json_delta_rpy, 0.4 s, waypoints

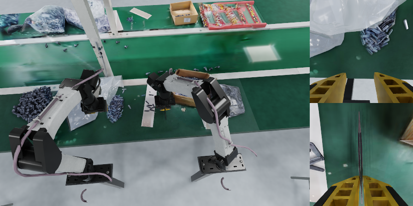R 308 -73 29, -3 -2 -100, 1 -100 2, 3. L 269 254 138, 12 1 -99, 6 -100 0, 39. Camera -122 -8 871, 49 -1 -87, -7 -100 -3

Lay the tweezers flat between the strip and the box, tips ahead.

{"right": {"position": {"x": 6.3, "y": 5.2, "z": 4.9}, "rotation": {"roll": 0.9, "pitch": -0.6, "yaw": -0.5}, "grip": 0.00}, "left": {"position": {"x": 0.1, "y": -0.1, "z": 0.1}}}
